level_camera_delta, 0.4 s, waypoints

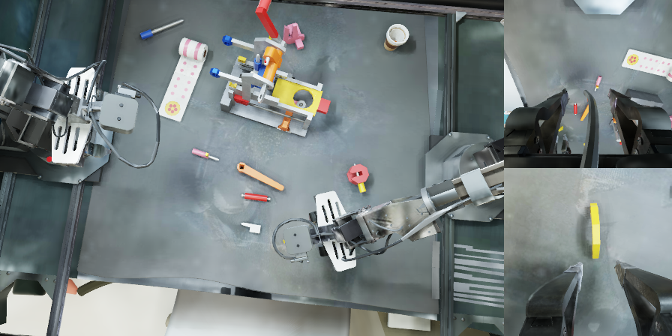R 145 865 18, -27 96 -5, -23 -1 97, 33. L -250 668 185, 22 98 -3, 10 1 100, 48. Camera 919, 1 98 19, 100 -1 0

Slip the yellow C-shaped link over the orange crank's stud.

R502507497500500499501 L507500499501499500501
